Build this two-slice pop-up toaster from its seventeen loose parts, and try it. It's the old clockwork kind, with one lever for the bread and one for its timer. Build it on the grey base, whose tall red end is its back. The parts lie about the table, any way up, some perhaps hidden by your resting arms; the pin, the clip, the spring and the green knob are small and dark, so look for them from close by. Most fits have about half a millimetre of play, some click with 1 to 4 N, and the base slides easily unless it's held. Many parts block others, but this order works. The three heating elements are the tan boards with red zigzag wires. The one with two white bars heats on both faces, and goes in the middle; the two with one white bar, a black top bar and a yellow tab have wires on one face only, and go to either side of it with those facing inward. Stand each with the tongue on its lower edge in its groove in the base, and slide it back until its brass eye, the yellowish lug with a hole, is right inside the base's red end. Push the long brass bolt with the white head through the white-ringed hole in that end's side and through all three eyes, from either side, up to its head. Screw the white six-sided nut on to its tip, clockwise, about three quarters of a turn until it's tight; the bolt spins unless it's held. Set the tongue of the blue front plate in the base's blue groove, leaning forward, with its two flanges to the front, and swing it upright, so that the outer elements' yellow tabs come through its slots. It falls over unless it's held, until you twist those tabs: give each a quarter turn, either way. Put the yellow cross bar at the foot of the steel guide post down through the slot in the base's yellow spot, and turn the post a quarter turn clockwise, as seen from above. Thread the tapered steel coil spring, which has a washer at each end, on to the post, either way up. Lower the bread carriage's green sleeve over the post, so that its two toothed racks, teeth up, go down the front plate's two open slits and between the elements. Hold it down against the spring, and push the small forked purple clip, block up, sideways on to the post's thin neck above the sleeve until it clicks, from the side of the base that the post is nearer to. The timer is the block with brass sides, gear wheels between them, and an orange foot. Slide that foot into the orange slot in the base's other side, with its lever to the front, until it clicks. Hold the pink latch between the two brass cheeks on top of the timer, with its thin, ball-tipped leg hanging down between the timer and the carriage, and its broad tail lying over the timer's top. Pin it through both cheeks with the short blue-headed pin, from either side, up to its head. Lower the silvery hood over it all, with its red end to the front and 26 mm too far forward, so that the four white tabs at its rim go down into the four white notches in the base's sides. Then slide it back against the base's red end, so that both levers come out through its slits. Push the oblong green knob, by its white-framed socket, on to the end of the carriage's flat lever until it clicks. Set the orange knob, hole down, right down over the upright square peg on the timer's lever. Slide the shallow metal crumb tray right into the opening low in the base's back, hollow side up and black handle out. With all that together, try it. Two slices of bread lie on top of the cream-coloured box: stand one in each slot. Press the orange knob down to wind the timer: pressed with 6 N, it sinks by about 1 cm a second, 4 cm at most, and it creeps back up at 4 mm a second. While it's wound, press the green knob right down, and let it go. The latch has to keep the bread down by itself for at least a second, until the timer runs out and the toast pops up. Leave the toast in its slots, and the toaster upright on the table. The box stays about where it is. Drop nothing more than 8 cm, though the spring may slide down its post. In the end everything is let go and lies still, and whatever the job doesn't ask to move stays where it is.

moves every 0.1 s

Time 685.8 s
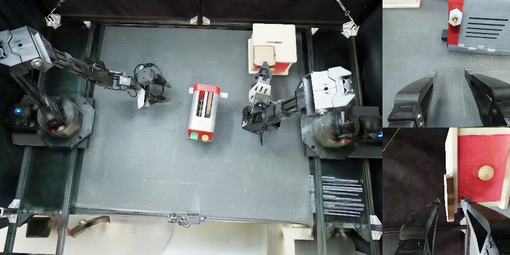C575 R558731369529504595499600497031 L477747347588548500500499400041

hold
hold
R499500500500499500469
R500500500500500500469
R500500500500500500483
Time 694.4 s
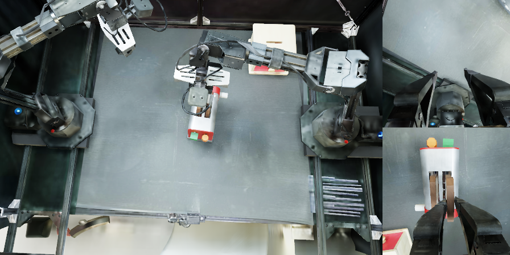C575 R501711329496596473401500514010 L444698363507600504553500415041

R502501500
hold
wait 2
R501506500
R501512501
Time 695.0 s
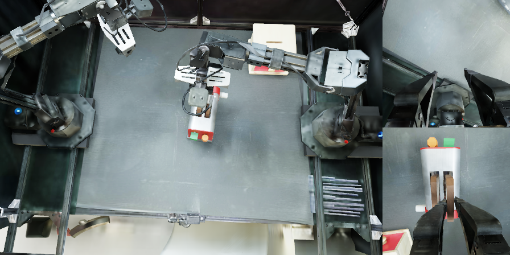C575 R502713329496596473401500515010 L444698363507600504553500415041

R501515500
R500515500
R500510501
R500508500
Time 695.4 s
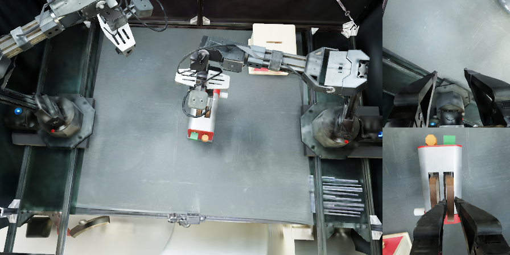C575 R502717329496596473401500516010 L444698363507600504553500415041

R500509500500499499491
R500508500
R500509500
R500511499
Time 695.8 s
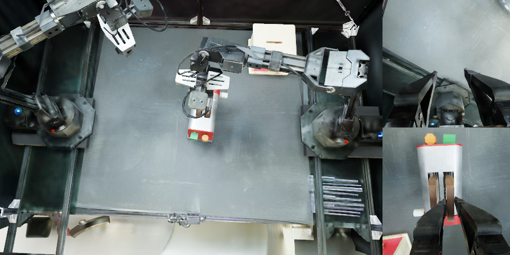C575 R502718330496596473401500517010 L444698363507600504553500415041

R500512500
R500511500
R500510500
R500509500
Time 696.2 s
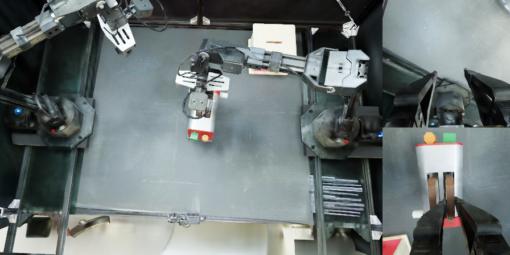C575 R502720330495596474401500517010 L444698363507600504553500415041

R500508500
R500507500
R500507500
R500507500
R500507500
R500507500
R500507500
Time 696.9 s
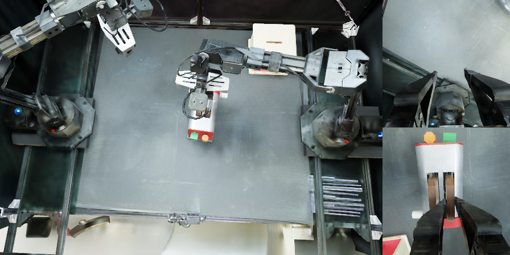C575 R502720330496596473401500516010 L444698363507600504553500415041

R500505500
R500503500
hold
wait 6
R500499500500500500514
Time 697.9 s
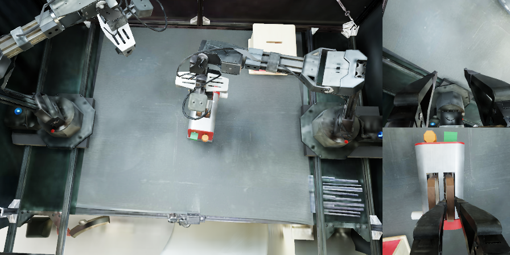C575 R502721330497596473401501516011 L444698363507600504553500415041

R500500500500501500510
R500489502500501501507
R498478505
R499470507
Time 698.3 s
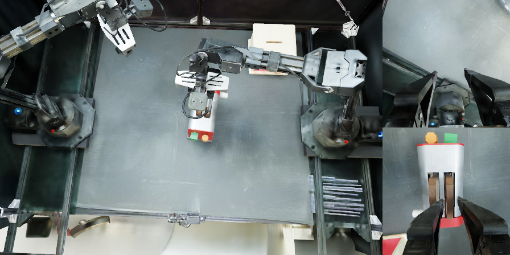C575 R502720329497596473401501515020 L444698363507600504553500415041

R500468508500501503500
R501467510501502500500
R502464511501502498500
R505471490513503492500
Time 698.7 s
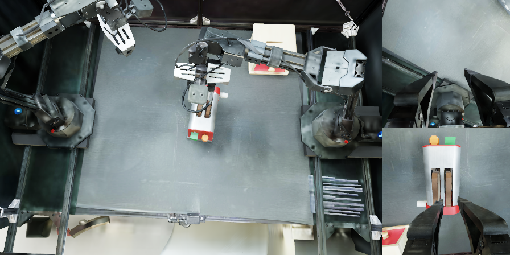C575 R502708331499597475401503515020 L444698363507600504553500415041

R507482468524503487500
R505502442535500489500
R505517428541497492500
R505528438538496500480
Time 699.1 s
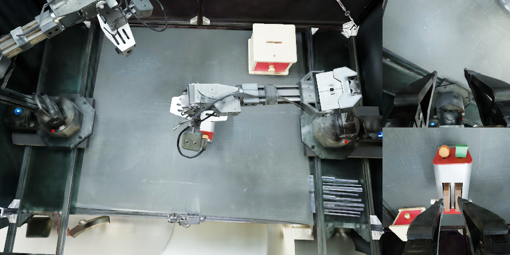C575 R504710312512598516402509519014 L444698363507600504553500415041

R505534452533496504480
R502537479522497505493
R501539496513499504500
R500532507506500502500
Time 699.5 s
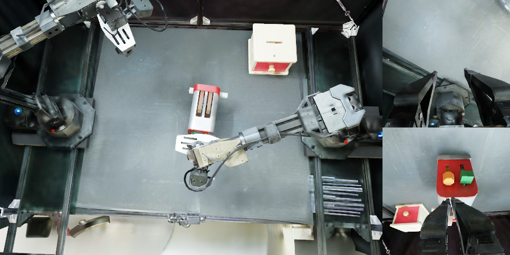C575 R505723302507592540401501515000 L444698363507600504553500415041

R500525508503501501500
R501514506
R500506504
R500502504
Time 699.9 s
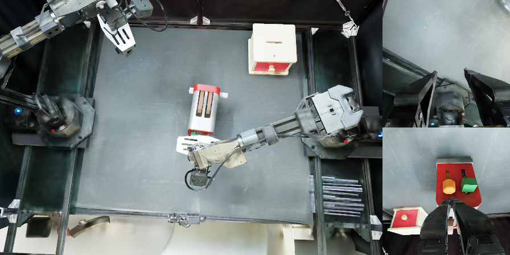C575 R505728303507591541401501515000 L444698363507600504553500415041

R500500504
R500500504
R501500504
R500500504
R500500503
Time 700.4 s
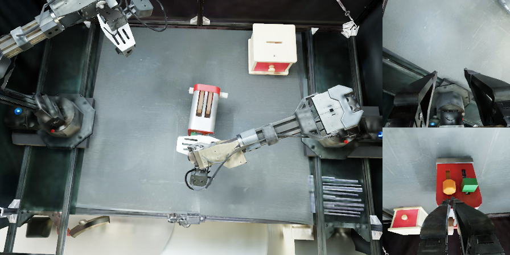C575 R505728303507591541401501515000 L444698363507600504553500415041

R500499503
R500499503
R500499503
R500499503
R500499503
R499499503
R500499503
R499499502
R500499502
R499502506
R498504508500501501500
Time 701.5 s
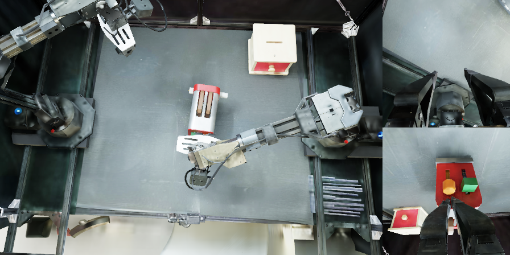C575 R505728304507591541401501516000 L444698363507600504553500415041

R499504509
R499504506
R499504504500501501500
R500503503
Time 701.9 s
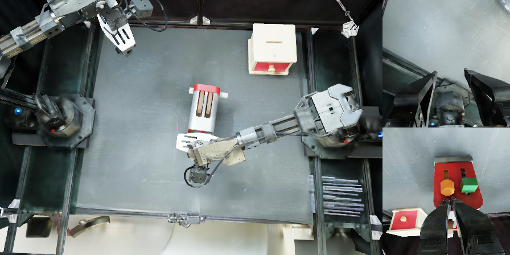C575 R505730305507591541401500517000 L444698363507600504553500415041

R500502503
R500500500
R501499497
R501499497
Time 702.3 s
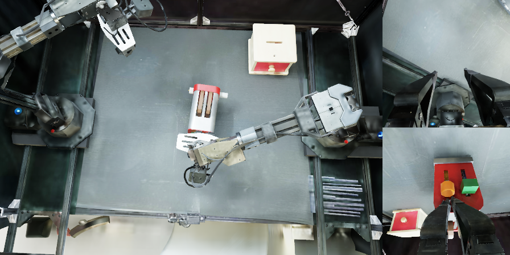C575 R505730305507591541402499517000 L444698363507600504553500415041

R500499497
R500499498
R500499498
R500499498
R500499497
R500499498
R500499497
R499499498
R499499498
R499500498
R499500498
R499499498
R499501498
R499504498
R499505499
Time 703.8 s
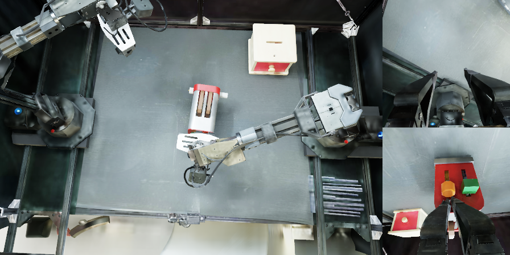C575 R505730305507591541402499518000 L444698363507600504553500415041

R500507499
R500508499
R501509499
R501508499
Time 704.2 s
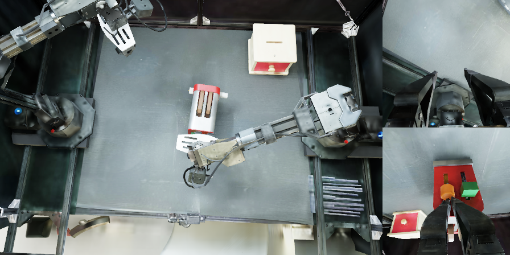C575 R505732305506591541402499518000 L444698363507600504553500415041

R501508499
R502509500
R502509500
R502510500
